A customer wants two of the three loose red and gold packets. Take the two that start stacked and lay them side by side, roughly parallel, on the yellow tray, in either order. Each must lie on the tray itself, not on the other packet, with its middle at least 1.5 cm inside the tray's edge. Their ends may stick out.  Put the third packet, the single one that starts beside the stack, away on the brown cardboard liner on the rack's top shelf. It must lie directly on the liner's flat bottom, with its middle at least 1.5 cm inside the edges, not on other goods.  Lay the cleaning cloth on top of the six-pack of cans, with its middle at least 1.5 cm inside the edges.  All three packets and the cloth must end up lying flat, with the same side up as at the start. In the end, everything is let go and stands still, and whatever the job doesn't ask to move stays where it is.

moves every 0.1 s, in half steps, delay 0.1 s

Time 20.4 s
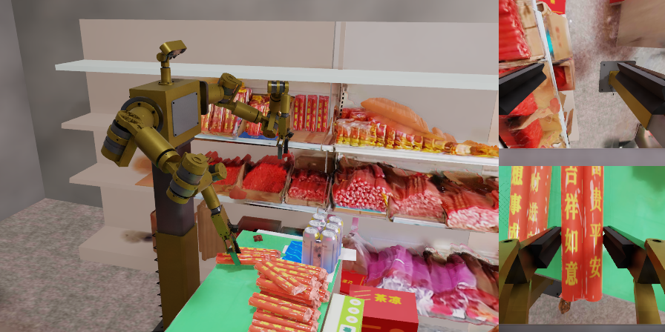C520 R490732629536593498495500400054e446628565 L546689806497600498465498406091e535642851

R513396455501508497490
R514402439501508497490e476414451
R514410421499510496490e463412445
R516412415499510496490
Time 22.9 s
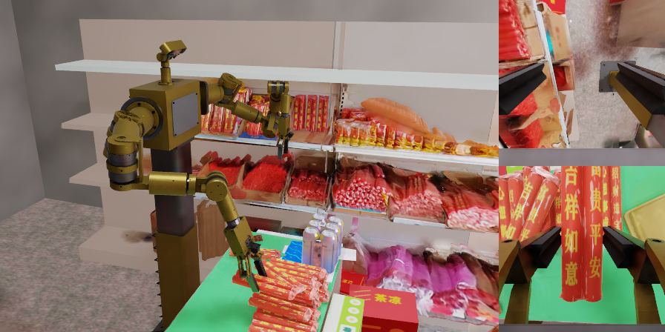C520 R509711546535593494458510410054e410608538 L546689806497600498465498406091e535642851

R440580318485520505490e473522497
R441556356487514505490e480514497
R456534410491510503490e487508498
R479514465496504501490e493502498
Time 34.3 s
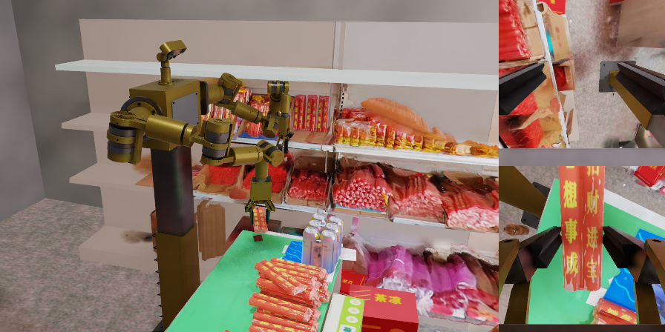C520 R511716675498597525600500507054e470612600 L546689806497600498465498406091e535642851

hold
hold
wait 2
L501504491499502498500e501502497
L505512462494506496500e500506489
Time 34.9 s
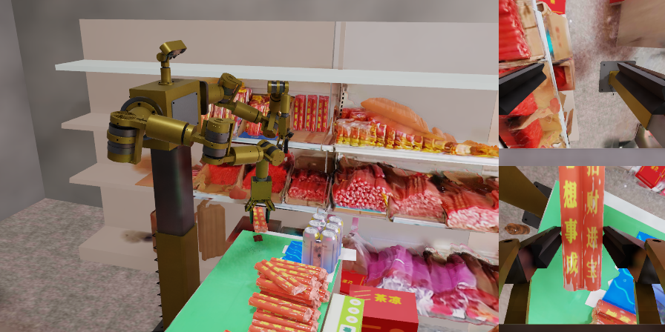C520 R511716675497597525600501508054e470612601 L546689806498600498465497406091e535642851

L510524422489514493500e500510477
L509534386486522490500e500516464
L507538357482528485500e497522452
L501540329476536481500e493526447
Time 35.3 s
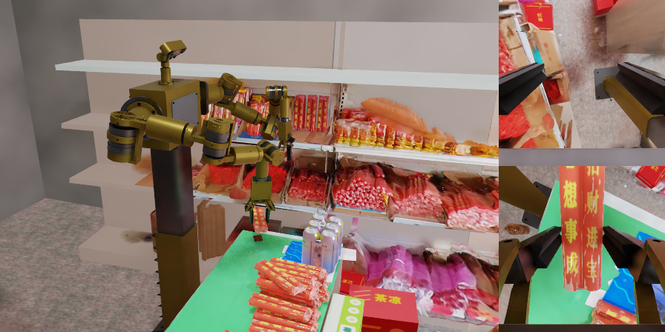C520 R511716675497597525600501508054e470612601 L549693787504599488454492412091e535644845

L489536306473542478500e489528442
L470526296472548476500e487530435
L448514287469554473500e482532432
L424498287466556472500e477532436
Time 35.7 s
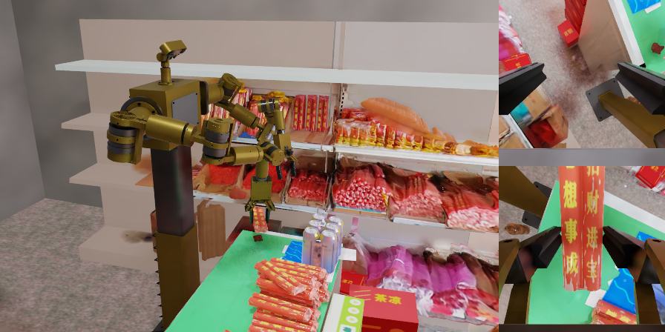C520 R511716675497597525600501508054e470612601 L547699745515592465426487434091e533650834

L400484298466556472500e475528439
L383472319466554472500e473526444
L376464347468550476500e474524452
L382464381472542482500e477520460
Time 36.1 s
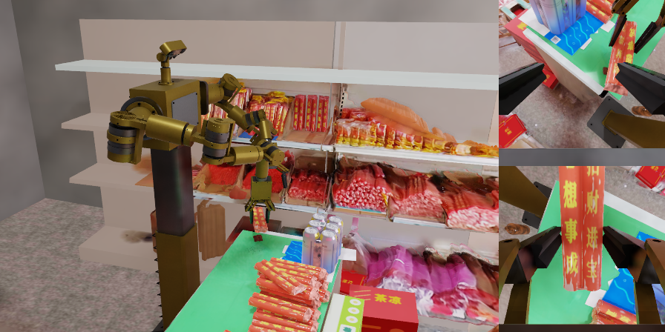C520 R511716675497597525600501508054e470612601 L528694705514577437404493471091e528655822

L406470417480530486500e482514468
L440482454488518491500e489508481
L472494482497508497500e495504491
L495500498
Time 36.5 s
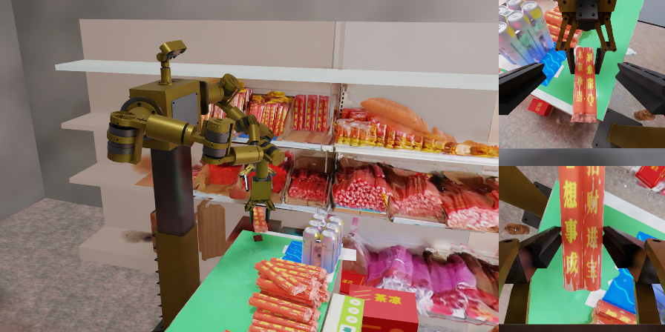C520 R511716675497597525600501508054e470612601 L512688690507567426400500490091e525658816

hold
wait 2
R503474501
R506450504
R508438505
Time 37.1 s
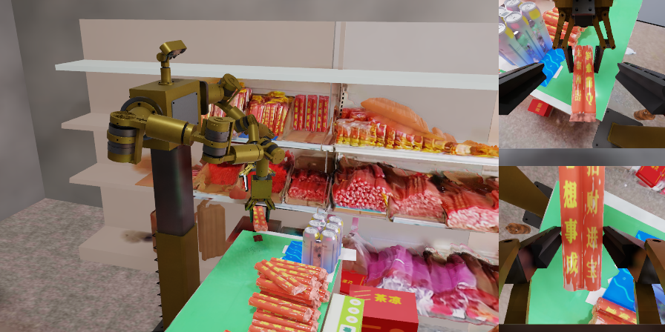C520 R511713675497597525600501508054e470610601 L511688690507567426400500491091e525658816

R508438505502498499490
R508420504
R504402501
R507424502
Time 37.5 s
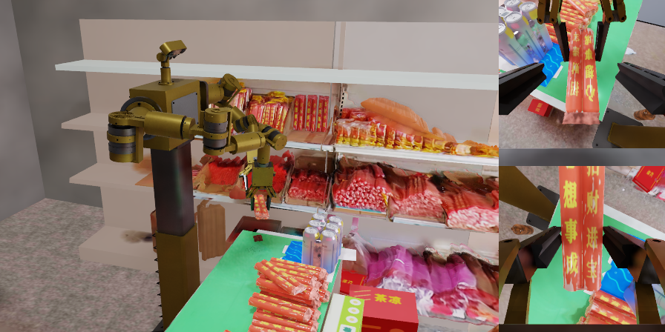C520 R512698676496597526600501509054e471603602 L511688690507567426400500491091e525658816

R506458500
R502482499
R500492500
hold
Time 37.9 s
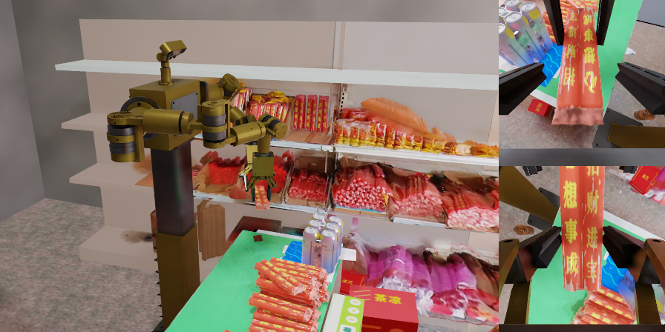C520 R513690676497597526600501509054e471598602 L511688690507567426400500491091e525658816

hold
hold
hold
L500498500500500500460
L500500500500500500460
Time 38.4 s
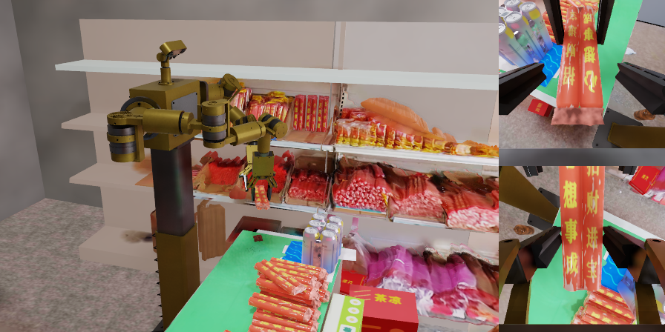C520 R513690676497597526600500509054e471597602 L511688690507567426400500491086e525658816

L500500500500500500461
L500500500500500500480
L500500500500500500489
L500500500500500500489
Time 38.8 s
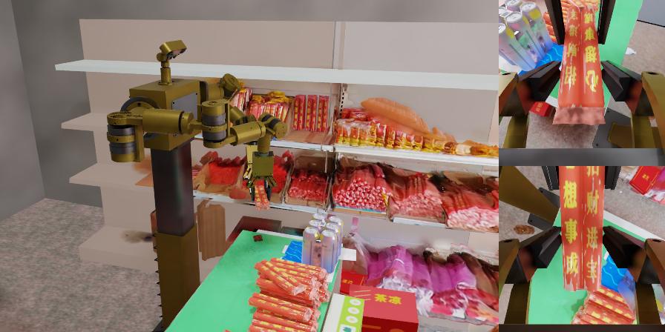C520 R512690676497597526600501509054e471597602 L511688690507567426400500491054e525658816

L500500500500500500489
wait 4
R500500500500500500523
R500500500500500500523
R500500500500500500518
hold
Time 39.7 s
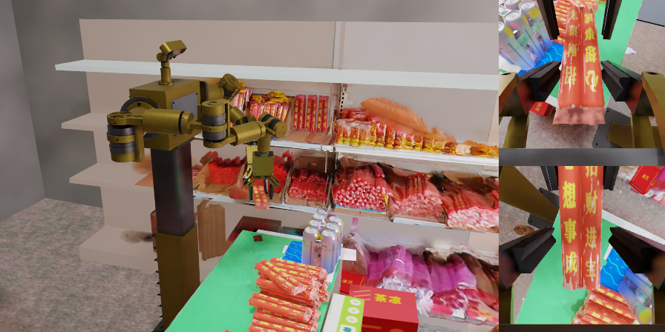C520 R512689676497597526600501509074e471597602 L511689690507567426400500491054e525658816

hold
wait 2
R501480496
R501460491
R506436476
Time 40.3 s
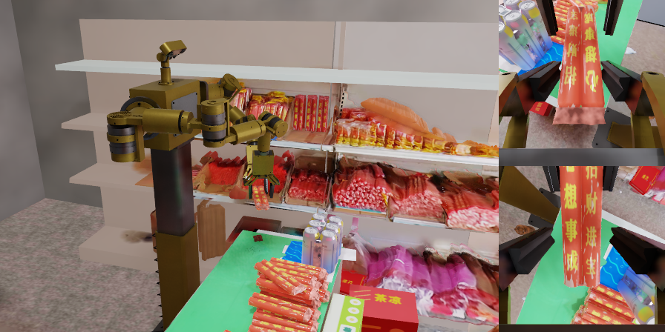C520 R512687676497597526600501509075e471596601 L511689690507567426400500491054e525658816

R506422464
R506448475
R505482492
hold
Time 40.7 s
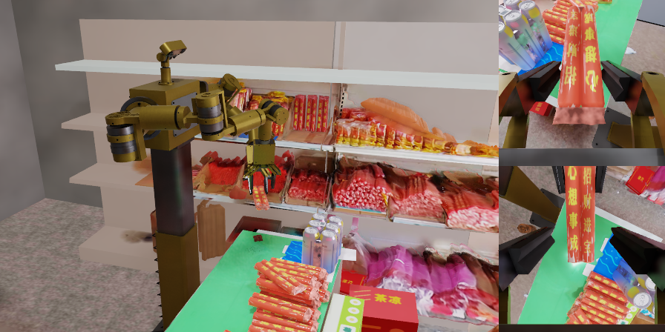C520 R513675671498597526600500508075e470590598 L511689690507567426400500491054e525658816

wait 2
L508498499500498500490e499502503
L533492498499492496490e497502499
L565482497497484491490e498502494
L598470500497476486490e496502489
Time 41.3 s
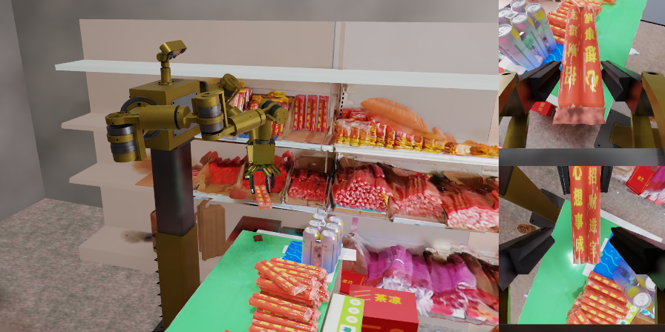C520 R513675671498597526600500508075e470590598 L516687690511567426401503487054e524658815

L625460510496468484490e494502483
L646448521496460482490e493504481
L664438540495452481490e492504477
L673426560493446481490e489504476
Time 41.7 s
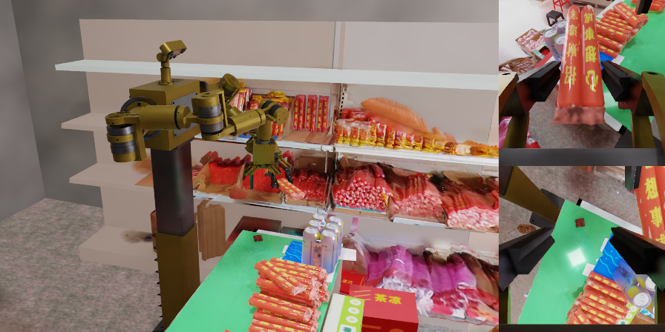C520 R513675671498597526600500508075e470590598 L545679694539562432409514461054e523659812

L672424586491440482490e488504474
L665422614490434484490e486504473
L648426642491432486490e485504471
L626432665490428489490e485504469
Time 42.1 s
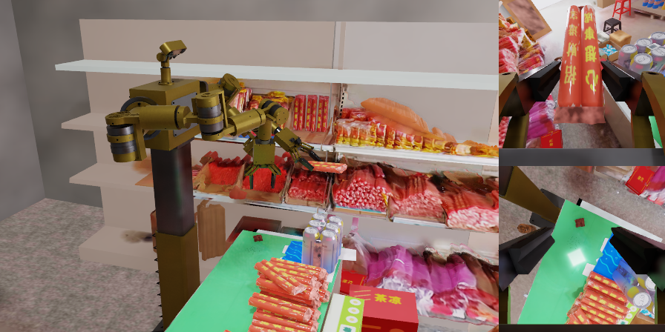C520 R513675671498597526600500508075e470590598 L581662716574551455439521424054e521660807

L597442684488424491490e484504468
L563454696487424494490e482504468
L530468698486424497490e483504470
L497482695484426497490e483502470
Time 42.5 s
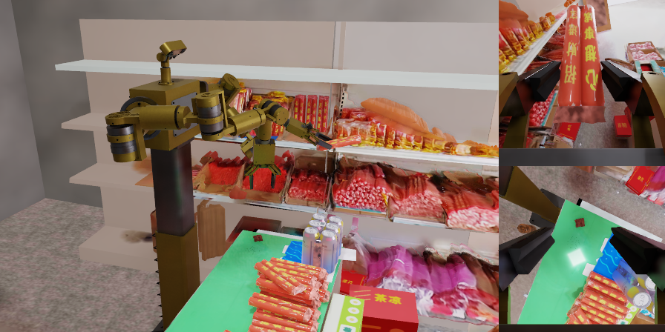C520 R513675671498597526600500508075e470590598 L600651756590543499491516402054e517660801

L468492680487428498490e481502473
L445504663487432500490e483500472
L427512639487438500490e482502475
L417516618488444502490e484502478
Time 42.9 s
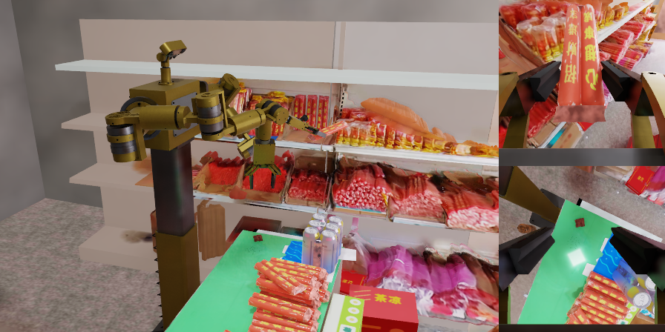C520 R513675671498597526600500508075e470590598 L593649795580544541543506410054e514661796

L417518592490450502490e486500480
L422516571492458501490e487500483
L434514552494466500490e491500486
L450510533494476500490e494500489
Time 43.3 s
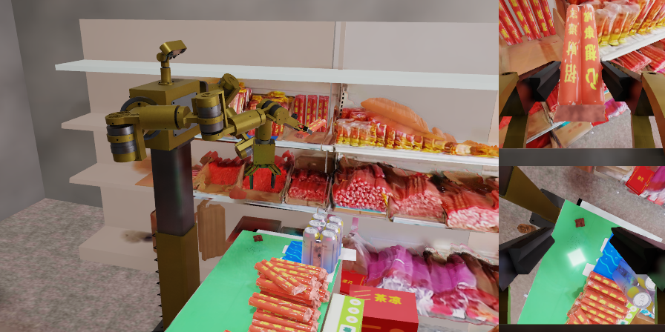C520 R513675671498597526600500508075e470590598 L576653814561548563571500430054e511661792

L470506517496486501490e495498493
L489502506e499500496
hold
hold
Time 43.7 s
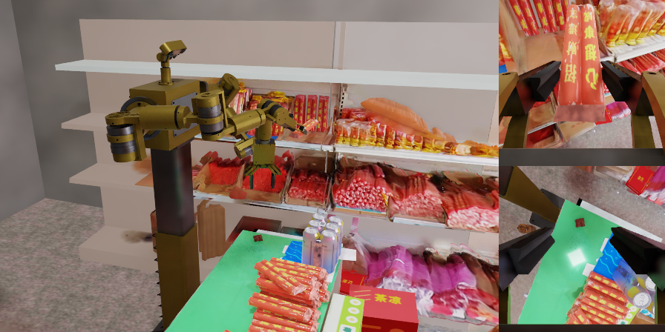C520 R513675671498597526600500508075e470590598 L570654817555550567578499437054e511661791

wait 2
L511506524499494503490e511500513
L532520588494476507490e545494547
L546532660487458511490e578482586
L539534701479448512490e589472610
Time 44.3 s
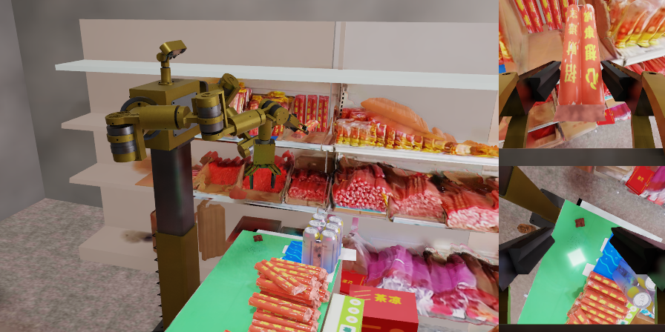C520 R513675671498597526600500508075e470590598 L575657829545555570584500446054e516660797

L522530688476450509490e577468606
L508520627481464505490e549474576
L500506558492484501490e521486535
L499498515
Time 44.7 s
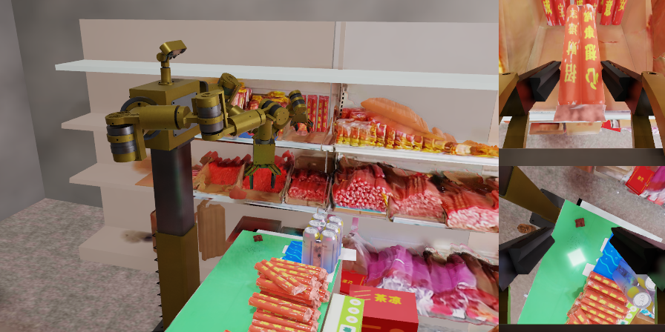C520 R513675671498597526600500508075e470590598 L579664859521567571596500472054e529655814

hold
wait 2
L502512499
L504524499
L504530501
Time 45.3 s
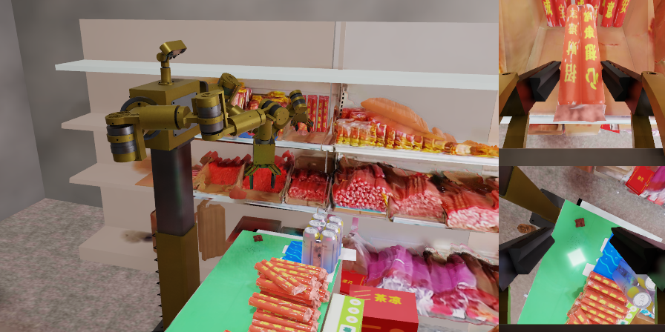C520 R513675671498597526600500508075e470590598 L579664860521567571596499472054e529655814

L504522501e480518473
L500518500e478516468
L497524492
L499518496
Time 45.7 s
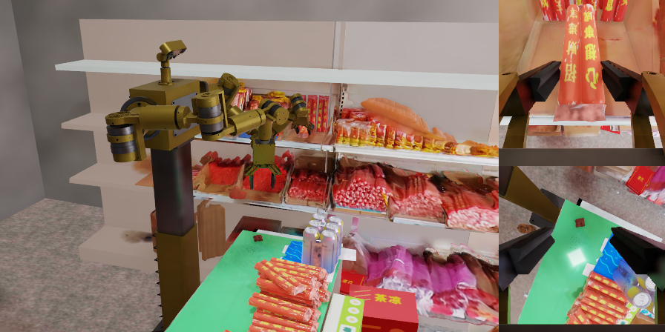C520 R513675671498597526600500508075e470590598 L580669860521567571596499472054e525659811

L500514500
L500508500500502500525e490506484
L498502501500502500525e492504484
L499504496498500501520
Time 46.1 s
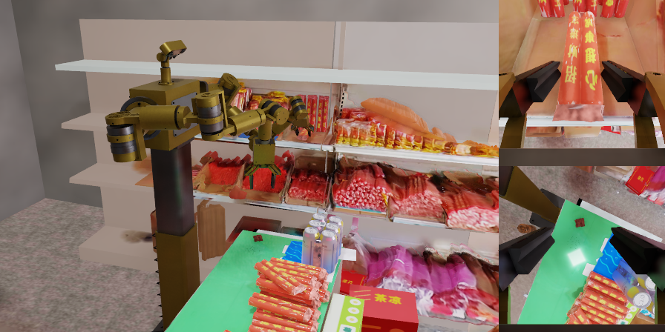C520 R513675671498597526600500508075e470590598 L580671860522567571596499472065e523660810

hold
hold
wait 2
L498474494
L496448489
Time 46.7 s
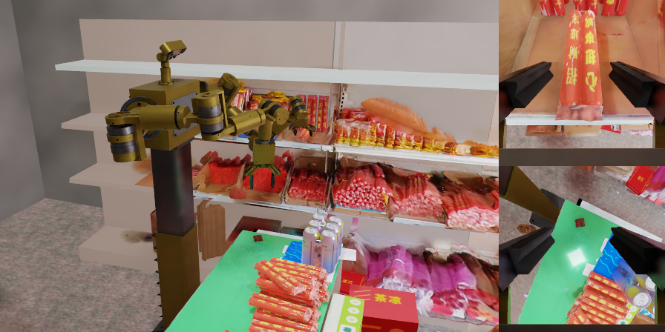C520 R513675671498597526600500508075e470590598 L580670860521567571596500472077e523659808

L491436457
L483436430e510454424
L484426421e508444412
L484420421
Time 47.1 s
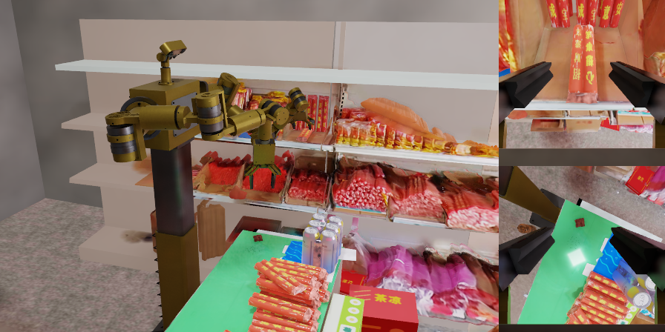C520 R513675671498597526600500508075e470590598 L576658851521567572596500472077e527652800

L494448455
L501482485
hold
hold
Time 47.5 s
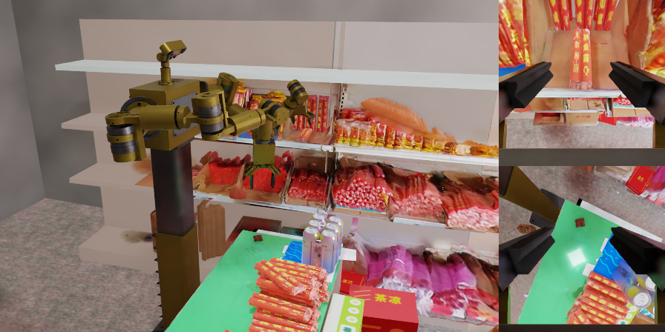C520 R513675671498597526600500508075e470590598 L575649843522567571596499472077e529644792

R498506501e501502504
R494520500496502501500e502512506
R487538500492506503500e505528509
R480556503491510505500e506542511
R474572505491514505500e506556511
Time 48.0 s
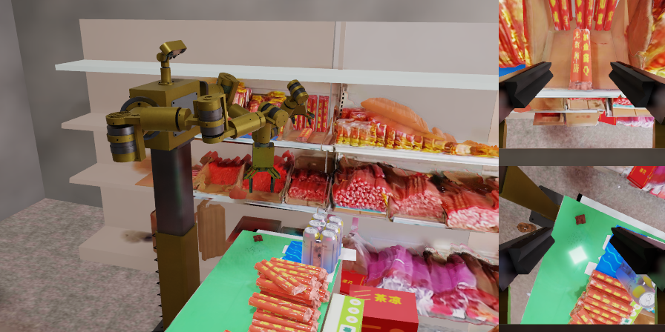C520 R512681670498597522600501504075e470594599 L575649843522567571596499472077e529644792

R471582508491516503500e504568511
R469588514490518502500e501578515
R470590517491522499500e498584518
R470590524493526498500e492592520
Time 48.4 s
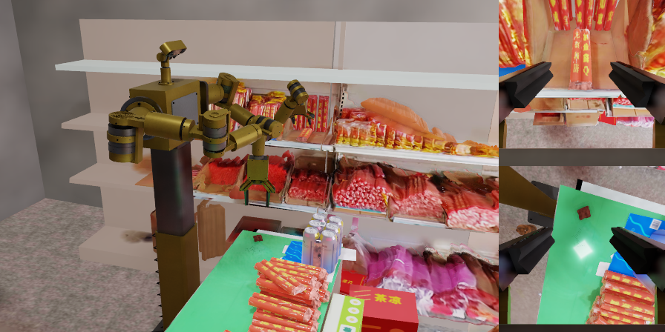C520 R508697671500599515599502489075e471607602 L575649843522567571596499472077e529644792

R475586530497530497500e487598522
R478582538500534494500e479600523
R482574538503538490500e472600523
R487562541507542489500e466598523
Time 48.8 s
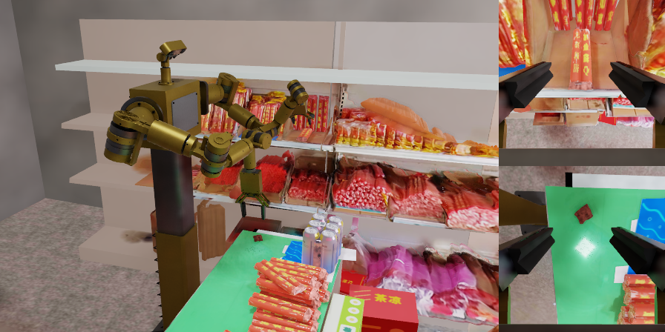C520 R505714676508599511593496464075e467626606 L575649843522567571596499472077e529644792

R494554541511546490500e458596526
R499544537513548489500e454592525
R500536530513550489500e450586527
R502528523516550490500e448578526
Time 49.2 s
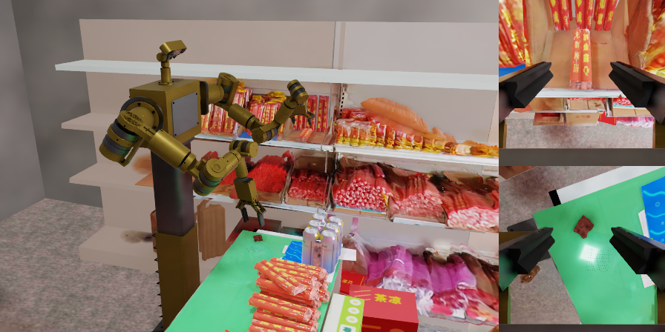C520 R507723683523597512574491433075e459645611 L575649843522567571596499472077e529644792

R504522516516548490500e446570522
R507516506516548492500e447560519
R506512500514544493500e451552518
R505510492512538493500e456542514
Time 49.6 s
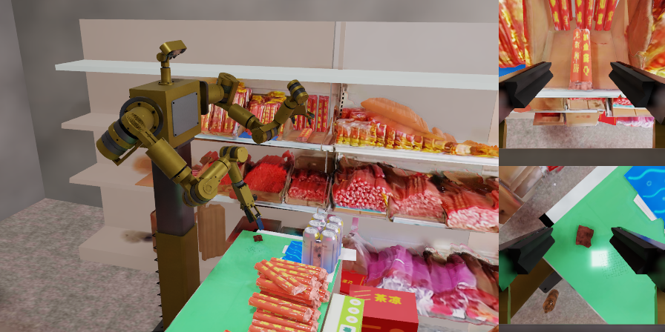C520 R510727684535593511544494410075e449658615 L575649843522567571596499472077e529644792

R502506493511530496500e464534511
R501506491508524497500e473524508
R498504494504514499500e483514506
Re492506503
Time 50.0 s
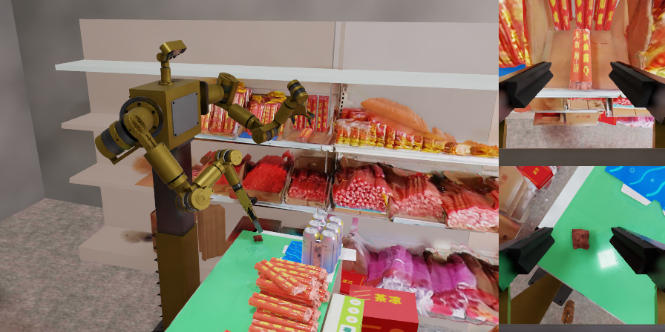C520 R511728682540591509524499403075e443664618 L575649843522567571596499472077e529644792

hold
hold
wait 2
R501512502500498500488
R501524504502498499488
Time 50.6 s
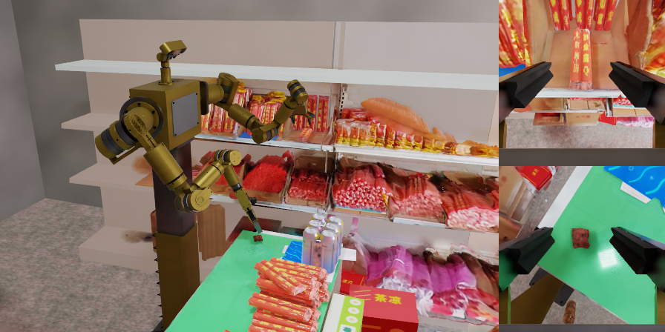C520 R511728683541591509523500403074e442665618 L575649843522567571596499472077e529644792

R500530500500498500492
R497532499498496501500
R498530501
R498530501500496500500
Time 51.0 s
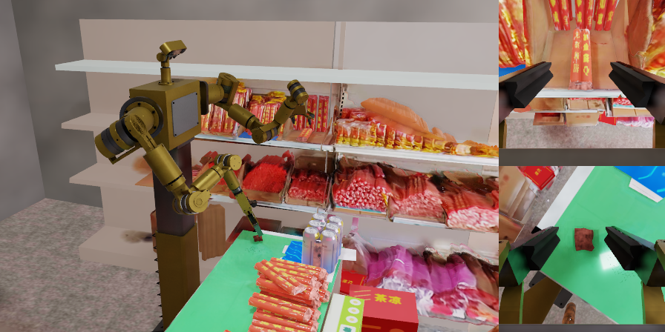C520 R511733684541591511525500403063e440666617 L575649843522567571596499472077e529644792

R498522501
R499518496
R499518498
R499514498
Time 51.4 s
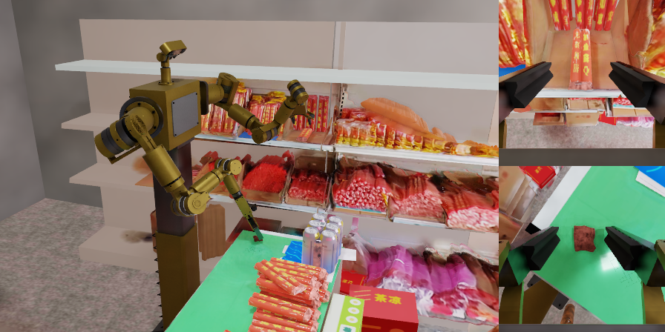C520 R512737684541590512527500404063e439667617 L575649843522567571596499472077e529644792

R497508499
R497504499500500500460
R500502500500500500460
R500500500500500500465
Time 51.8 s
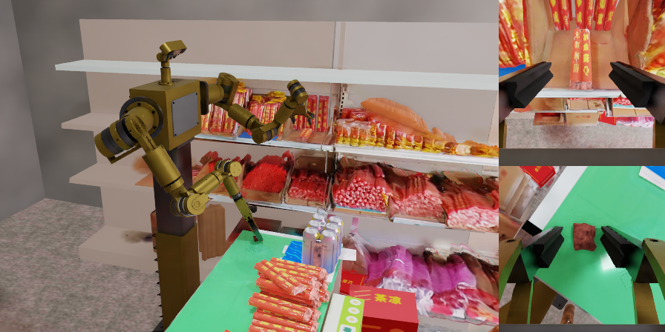C520 R511739684541591512527500404042e438668616 L575649843522567571596499472077e529644792

R500500500500500500485
R499500498500500500489
R499500498500500500489
R500500500500500500489
R500476500
R500450500
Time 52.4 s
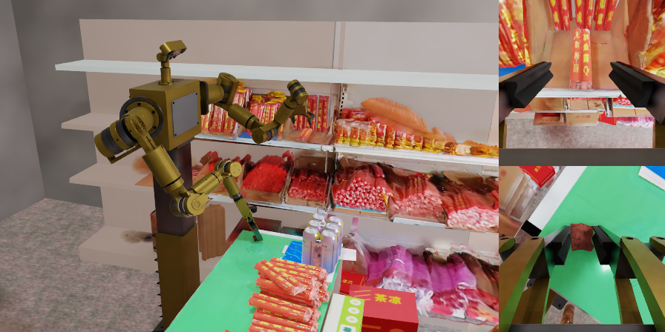C520 R511738683540591511527500404029e439667616 L575649843522567571596499472077e529644792

R511430496
R522420490
R539426479
R551436471
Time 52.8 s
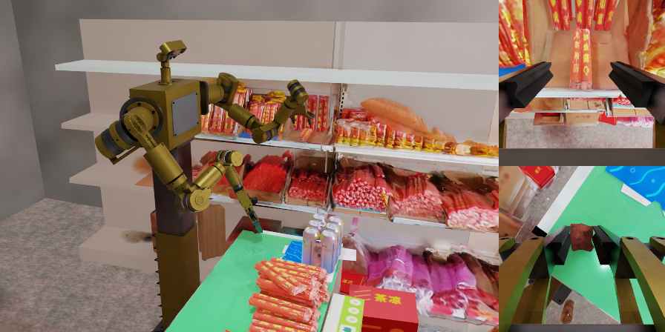C520 R512726682540591511527500404029e444663616 L575649843522567571596499472077e529644792

R563442458
R574444452
R579444448
R576444447
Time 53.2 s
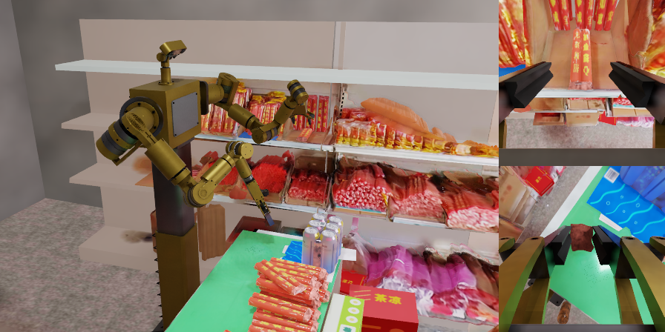C520 R525714674540591512528500404029e452656613 L575649843522567571596499472077e529644792

R576442447
R576442447
R576442447
R574444447
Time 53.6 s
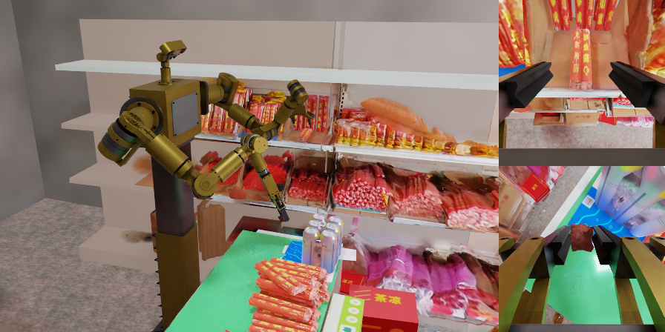C520 R540703664540591512528500404029e459646610 L575649843522567571596499472077e529644792

R575442449
R575442449
R575442449
R574442452
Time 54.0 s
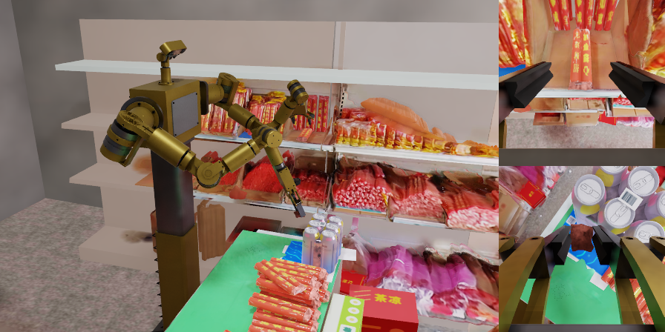C520 R555693653540591511527500404029e466634609 L575649843522567571596499472077e529644792

R574440452
R572440452
R542460474502502499491
R513480495502502499492
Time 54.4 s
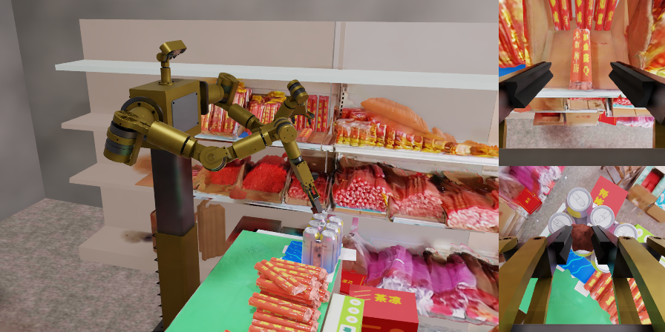C520 R569683643540591511527500404026e471620610 L575649843522567571596499472077e529644792

R503496501500500500492
hold
hold
hold
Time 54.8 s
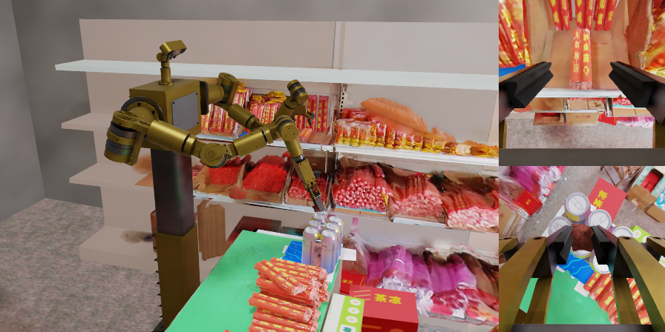C520 R570682642540591512527500404026e472618610 L575649843522567571596499472077e529644792

hold
R500512500
R501524497
R501530496
R499532496
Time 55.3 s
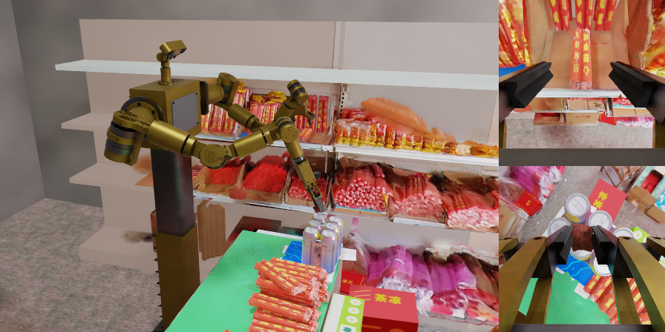C520 R571683643541591512527501404026e471619610 L575649843522567571596499472077e529644792

R499522496
R499522498
R499526496
R499530496
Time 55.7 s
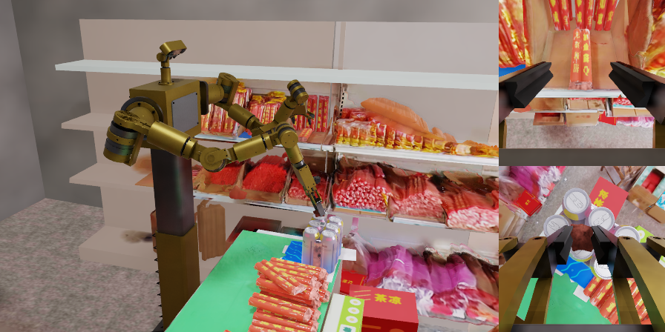C520 R571688642541591512527501404026e471622610 L575649843522567571596499472077e529644792

R501532496
R499522498
R497518499
R499518498
